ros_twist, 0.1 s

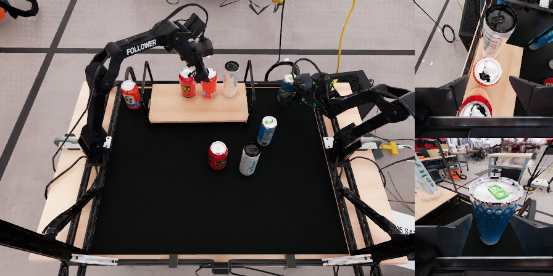R 287 -290 79, 77 47 -43, 52 -85 0, 68. L 279 49 176, 10 -49 -87, -97 -24 2, 78. Camera -482 38 963, 51 0 -86, 0 -100 0

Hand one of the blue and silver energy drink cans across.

right_twist: {linear: {x: 0.004, y: 0.003, z: 0.003}, angular: {x: 0.00, y: 0.00, z: 0.00}}
right_gripper: {position: 0.038}
left_twist: {linear: {x: -0.133, y: 0.072, z: 0.140}, angular: {x: 0.00, y: -0.01, z: -0.19}}
left_gripper: {position: 0.080}
